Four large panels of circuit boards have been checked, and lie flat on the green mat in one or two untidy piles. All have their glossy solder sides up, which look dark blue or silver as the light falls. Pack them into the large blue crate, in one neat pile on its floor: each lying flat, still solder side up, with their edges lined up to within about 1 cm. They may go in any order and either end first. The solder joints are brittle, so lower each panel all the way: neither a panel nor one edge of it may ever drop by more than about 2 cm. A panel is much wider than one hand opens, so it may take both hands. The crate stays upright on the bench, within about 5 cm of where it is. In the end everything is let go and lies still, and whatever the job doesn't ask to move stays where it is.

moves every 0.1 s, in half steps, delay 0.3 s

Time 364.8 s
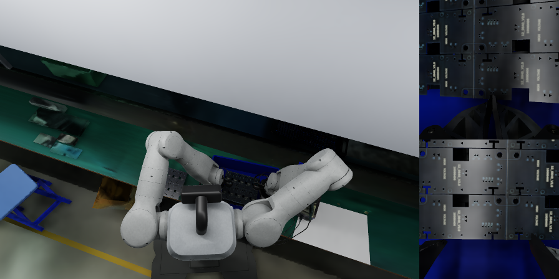C561 R571820331482598504525500597083e600678315 L522820344524596512476518404004e462691342

R472500511506496509500 L527500487499500493500
R472500508503496508500 L527500487499500493500e516500496
R472498508503496508500 L528498489499500493500e518498496
R472498511503496508500 L530496490499502493500
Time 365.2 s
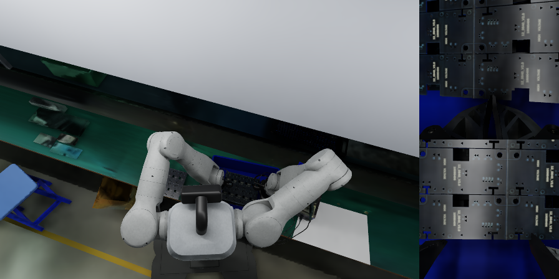C561 R571821331482598504524500597083e600679316 L523821344523596512478517404004e463692342

R472498511503496508500 L528496492499500493500
R472498511503496508500 L527496490499500493500
R472498508503496508500 L528498489497500492500
R472498508503496508500 L528498489497500492500
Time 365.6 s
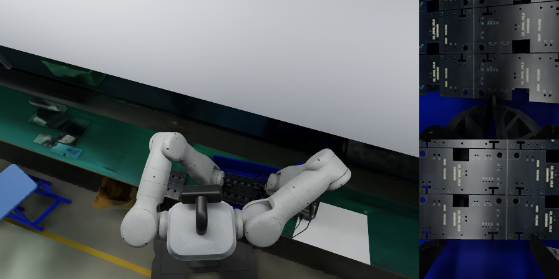C561 R571822331482598504523500597083e600680316 L523822343523597512479517404004e464693342

R470498510503496508500 L528498489499500493500
R470498510504496510500e509508494 L530498490499500493500
R472498508504496510500e509508494 L528498489499502493500
R470498507503496508500 L528498489499502493500
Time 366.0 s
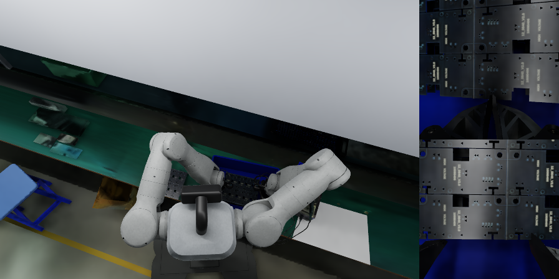C561 R572823331482598504522500597083e600681317 L523823343523597512480517404004e465694342

R470496507503498508500 L530496490500502492500
R470494510503498508500 L528494492500500492500
R470494510503498508500 L528492492499500493500
R469494508503498508500 L528492492497502492500
